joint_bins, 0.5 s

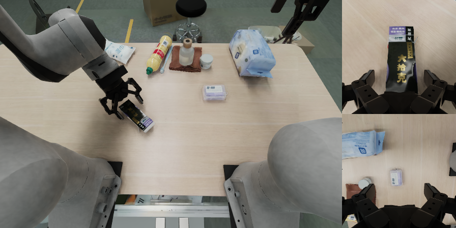R joints 0 -41 1 -153 1 112 46, 329 -245 313, 0 1 -100, -100 2 0, 85. L joints -23 9 19 -159 -45 133 124, 248 158 28, -40 -44 -80, -74 67 0, 85. Camera -37 -2 521, 48 2 -88, 3 -100 -1

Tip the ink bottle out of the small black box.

128 128 128 128 128 128 128 255 127 127 128 128 130 129 126 62
